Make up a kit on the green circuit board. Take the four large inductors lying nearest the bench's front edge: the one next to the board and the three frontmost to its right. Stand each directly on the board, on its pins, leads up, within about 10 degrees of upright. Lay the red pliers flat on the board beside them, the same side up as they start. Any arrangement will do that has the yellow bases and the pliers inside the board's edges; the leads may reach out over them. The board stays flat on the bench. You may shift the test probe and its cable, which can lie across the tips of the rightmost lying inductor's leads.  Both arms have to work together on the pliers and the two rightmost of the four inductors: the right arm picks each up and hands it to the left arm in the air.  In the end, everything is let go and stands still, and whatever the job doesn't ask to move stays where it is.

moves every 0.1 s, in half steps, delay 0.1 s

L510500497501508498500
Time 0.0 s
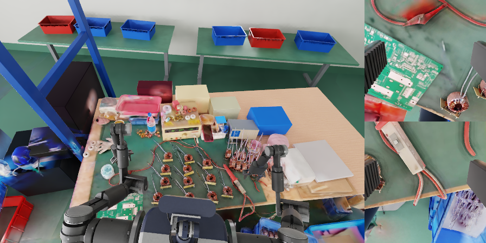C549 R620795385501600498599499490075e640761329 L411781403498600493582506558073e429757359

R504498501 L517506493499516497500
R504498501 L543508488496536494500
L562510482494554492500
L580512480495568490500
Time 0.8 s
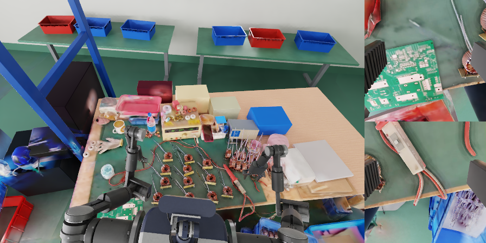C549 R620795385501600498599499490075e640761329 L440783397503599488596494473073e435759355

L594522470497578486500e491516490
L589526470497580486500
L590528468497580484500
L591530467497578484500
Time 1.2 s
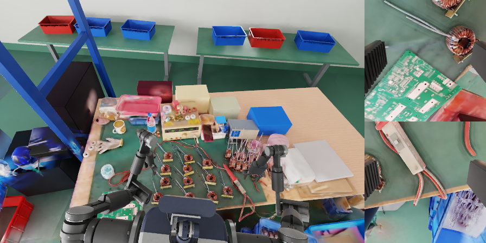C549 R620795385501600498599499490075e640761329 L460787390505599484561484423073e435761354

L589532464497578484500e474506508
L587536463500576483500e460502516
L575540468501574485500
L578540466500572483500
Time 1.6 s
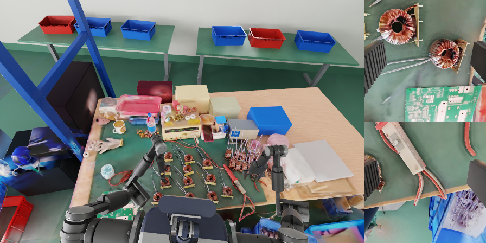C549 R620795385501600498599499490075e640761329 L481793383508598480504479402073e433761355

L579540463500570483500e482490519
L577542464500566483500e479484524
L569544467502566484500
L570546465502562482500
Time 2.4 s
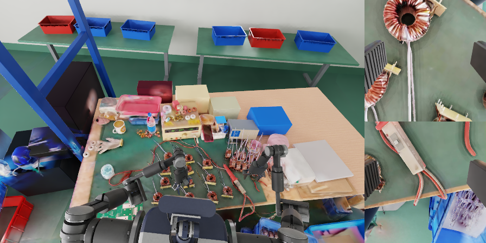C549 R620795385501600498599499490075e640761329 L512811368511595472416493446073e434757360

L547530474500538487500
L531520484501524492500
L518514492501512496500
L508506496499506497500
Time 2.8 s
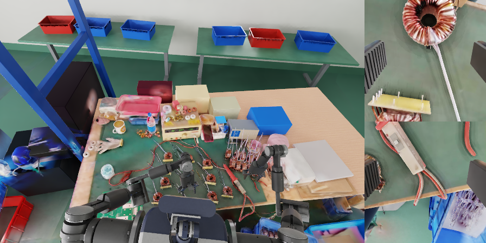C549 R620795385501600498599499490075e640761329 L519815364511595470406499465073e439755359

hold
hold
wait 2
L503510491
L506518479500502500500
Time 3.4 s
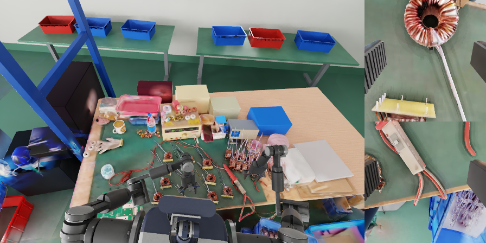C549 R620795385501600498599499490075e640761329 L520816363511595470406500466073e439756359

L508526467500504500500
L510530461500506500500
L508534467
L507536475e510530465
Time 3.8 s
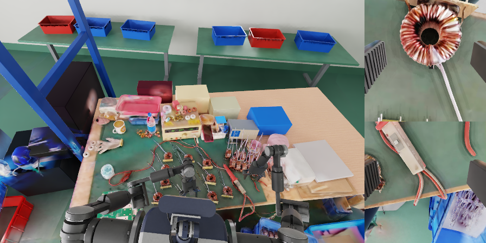C549 R620795385501600498599499490075e640761329 L522821357510595470405500469073e440759355

L504538482e511530464
L507540481
L501532490
L500522494
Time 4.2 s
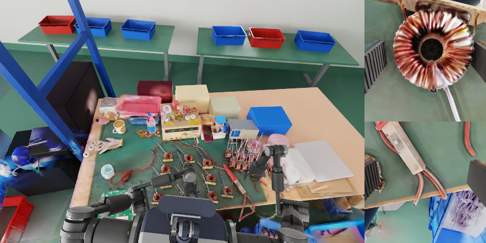C549 R620795385501600498599499490075e640761329 L523829354510595469405500469073e441763350

L499512496500502500460
L499504497500502500460e504508489
L502500501500500500460e506506489
L503502499500500500460
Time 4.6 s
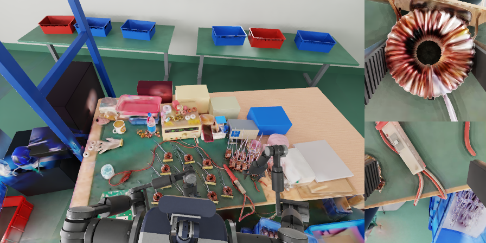C549 R620795385501600498599499490075e640761329 L523830354509595470405500470065e442764349

L501502498500500500460
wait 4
L510496491502498494490
L519490481502498488490
L523470470504500484490
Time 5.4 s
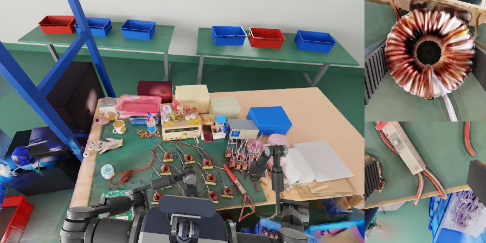C549 R620795385501600498599499490075e640761329 L525829352514595471405505470065e441765347

L526452469505500485490
L518428479503498492490e514504486
L506412489e527488501
L505416491490484503490
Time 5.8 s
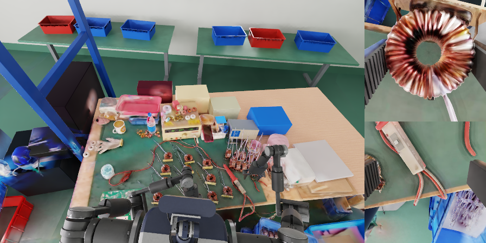C549 R620795385501600498599499490075e640761329 L527816347518594473405509469065e442767345

L496432494485472507490
L486458493476456513490
L479478493467444516490e485504505
L476488491462438518490e470510506
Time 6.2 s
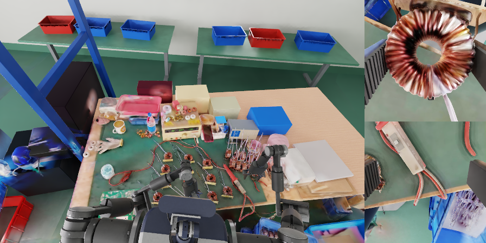C549 R620795385501600498599499490075e640761329 L526806344520590462420493441065e444766345

L467494497463436521490
L469496493463436521490
L472496490461434520490e455528484
L472494490461436520490e446526491
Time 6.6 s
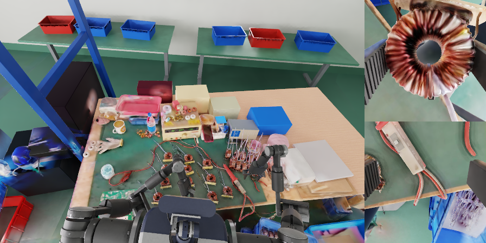C549 R620795385501600498599499490075e640761329 L520804342529581449460462417065e439770342

L463500497462440523490
L466498494461442526490
L469498493458442529490e460520486
L472498494455446531490e454512498
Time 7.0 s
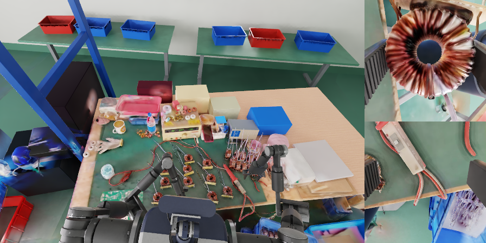C549 R620795385501600498599499490075e640761329 L514802341538571441507434425065e431775339

L464504500456450535490
L468500501453452536490
L471498498451454536490e464506500
L463500502452460538490e453500513
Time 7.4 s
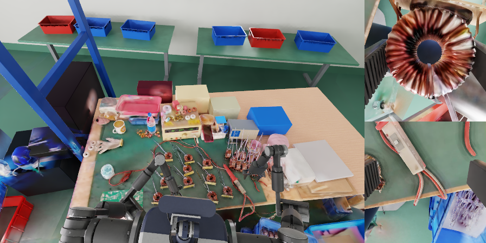C549 R620795385501600498599499490075e640761329 L508801341544559433549421462065e425777338

L449506507454466541490
L442506509458470540490
L433506508462474542490
L419506512466480543490e447490524
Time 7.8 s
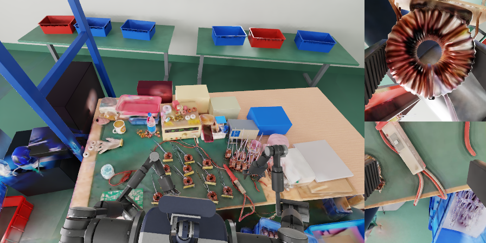C549 R620795385501600498599499490075e640761329 L496803341542550425577436500065e417776340

L408506514468484542490e441486528
L388512517474492544490
L381510517476496542490
L372510520478502543490
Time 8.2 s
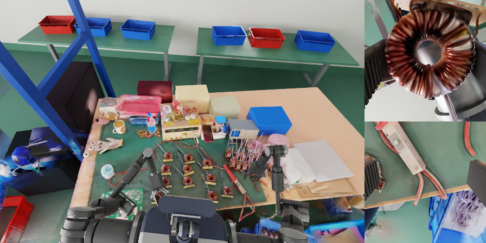C549 R620795385501600498599499490075e640761329 L474804344532546417592465517065e408773345

L365512522480504544490
L363510521482506545490
L361510520481506542490
L367512516481506540490
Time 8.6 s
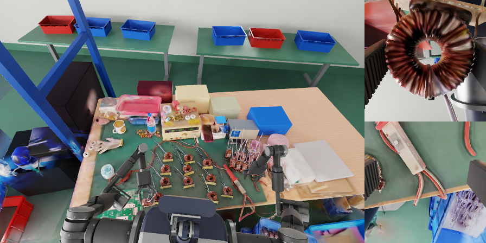C549 R620795385501600498599499490075e640761329 L446807347515540410599498515065e400768351

L375512511483504541490e472474524
L416522480488504528490e474500495
L454532456493502514490
L479532452497500508490
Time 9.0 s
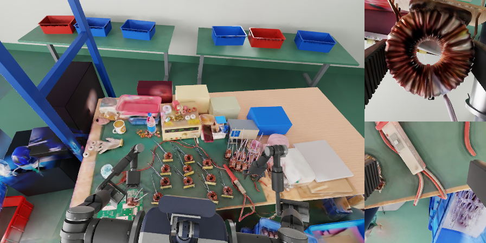C549 R620795385501600498599499490075e640761329 L427811345504534406597519512065e394766353

L493526459
L499514478
L499504491
hold
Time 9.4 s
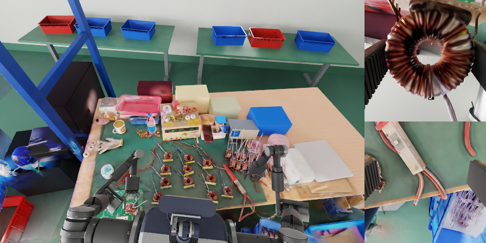C549 R620795385501600498599499490075e640761329 L427814340504534406597520511065e392769348

hold
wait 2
L499510504499502502490
L498520506
L499520504
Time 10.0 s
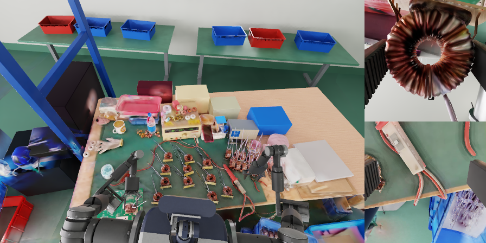C549 R620795385501600498599499490075e640761329 L426817340503534406597521511065e392769349

L499516502
L499512502
L500508500
L500504500498502499514
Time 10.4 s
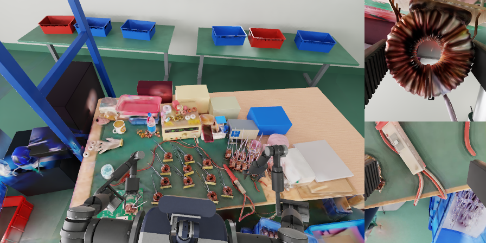C549 R620795385501600498599499490075e640761329 L426819340503534406597522511065e393768350

L500500500498502499511
L500500500500500500510
L500500500500500500507
hold
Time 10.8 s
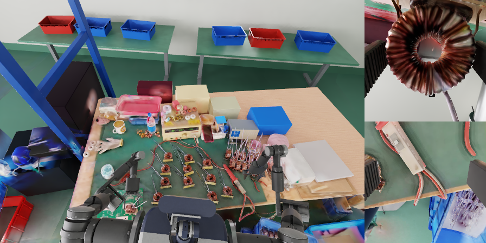C549 R620795385501600498599499490075e640761329 L426819340502533406597521510073e394768351

hold
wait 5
R513502507504492501466 L501496515
R524504511506486502466 L501490528
R556510520513472505474 L498480552
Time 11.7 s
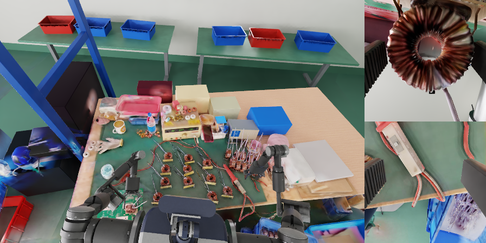C549 R622795387500600501600500495048e644761326 L426818343502532405597521510073e395765354

R580514533521456507494 L498474570
R607520534525448507505 L506448549503504491500
R618526534529442508500e604476406 L510426519505508480500
R618554515527444508500e590484390 L521452514511522453500
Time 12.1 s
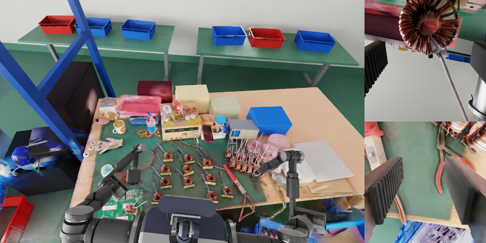C549 R639798396488597520593504537039e658759313 L427808352501534406599514506073e399759361

R614582496524448504500 L532478522515532429500
R581578482514466503500 L537484526515536423500
R550564478507480505500 L540486525515538423500
R524532487503490503500 L539488522514538424500
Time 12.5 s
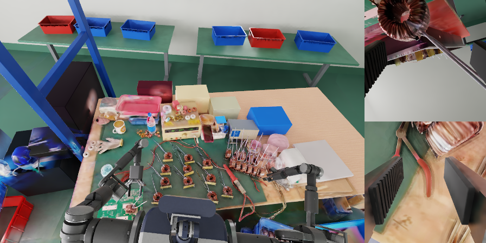C549 R655812396477593528577500564039e668758297 L433804356499543410589459480073e400758362

R509512493 L539490522514540426500
L539492520515542429500
L540494519515542429500
L538498518513546428500
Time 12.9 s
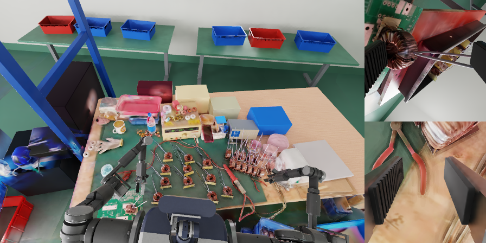C549 R657813396477593528578500563039e669759295 L441803360499553415543424452073e403756364

L537500515514546431500
L538504513514548433500
L536508513513550434500
L535512510513548439500
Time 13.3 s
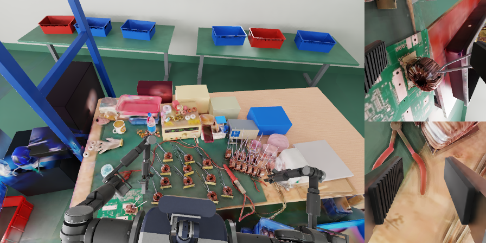C549 R657813396477593528578500563039e669759295 L449804363498561421480422440073e405755365

L533514508513548439500
L532516505512550443500
L532518505513550447500e517510493
L531522503512548449500e516512491
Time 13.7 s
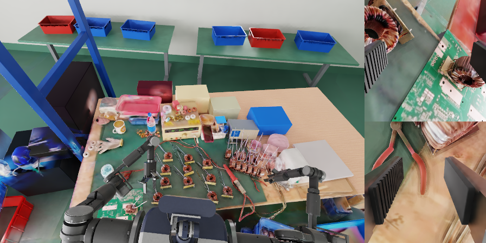C549 R657813396477593528578500563039e669759295 L455807366498569428429448452073e407755365

L532524499511548451500
L529526497510548455500
L527526497512546455500
L522522497509538463500
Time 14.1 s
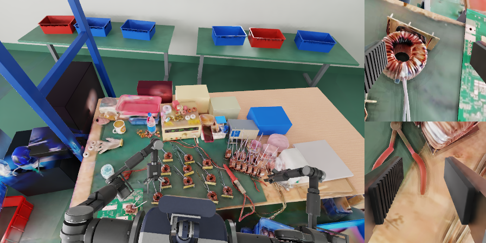C549 R657813396477593528578500563039e669759295 L463812366500575434403483480073e409757364

L518518498506532470500
L511512500504520482500
L504508499503512491500
L503504499502506494500
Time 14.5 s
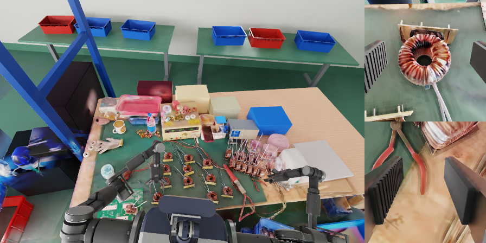C549 R657813396477593528578500563039e669759295 L466815365501577437400499497073e409758363

hold
hold
hold
hold
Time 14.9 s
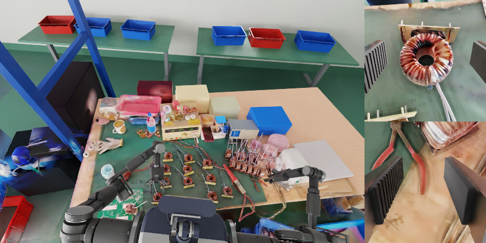C549 R657813396477593528578500563039e669759295 L466815365501578437400500497073e409758363

hold
hold
hold
hold
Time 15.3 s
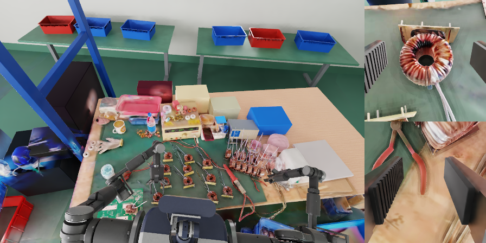C549 R657813396477593528578500563039e669759295 L466815365501578437400500497073e409758363

hold
hold
hold
hold
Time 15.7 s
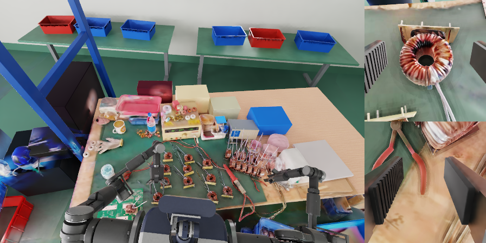C549 R657813396477593528578500563039e669759294 L466815365501578437400500497073e409758363

R504512495500502500500 L501514503500502500500
R508522490500506500500 L502528505500504500500
R512534483500508500500 L503538499500506500500
R514542479500510500500 L504544495
R507544486500508500500 L500544487
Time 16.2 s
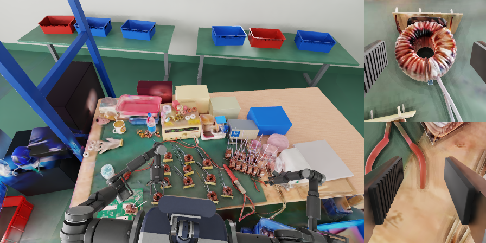C549 R660819393479593529581500559039e668761291 L466823366500578437400500500073e410759362

R500542494 L499540480
R496540501 L500530483
R494538504 L498520487
R494530504 L500510494500502500460
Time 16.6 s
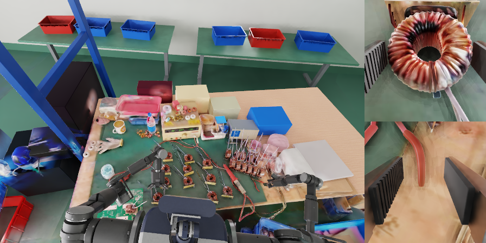C549 R660827393479593530582499557039e666764289 L466829363500578437400500500073e410761360

R494520504 L499504497500502500460
R497510503500500500462 L501498503500500500460
R499502502500500500462 L500500500500500500460
R500500500500500500474 L500500500500500500460
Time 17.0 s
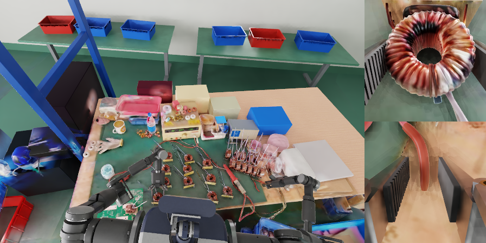C549 R659830393479593529582500558010e664765289 L466829362499578437400500501066e410762359

R500500500500500500491
R500500500500500500492
R500500500500500500492
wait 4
R501488498 L500486500
R499476497502496501492 L501472498
R499452496504490501492 L503442497498500499490
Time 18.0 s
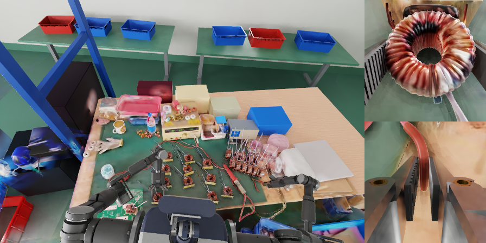C549 R658828392478593529581501558010e665764289 L466827362499578437400500501066e410761360

R503430492506488502492 L503416497
R495424496506486500492 L503412503496492501490
R488428498506486500492 L504420508494484504490
R464440504504486501492 L502444518493468514490
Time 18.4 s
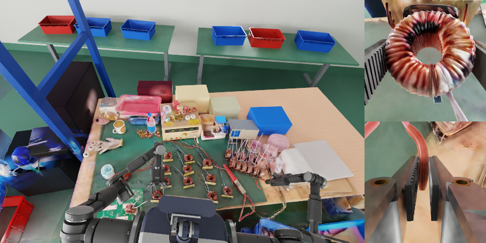C549 R656814391474592531575500566009e669760289 L466810361501575434400497495066e409759362

R447448511501486503492 L501462526490454522490
R419462520501486503492 L501478532488442528490
R401472526501486503492 L502488535487436531490e495504496
R388478528501484504492 L500494536486434533490e494508492
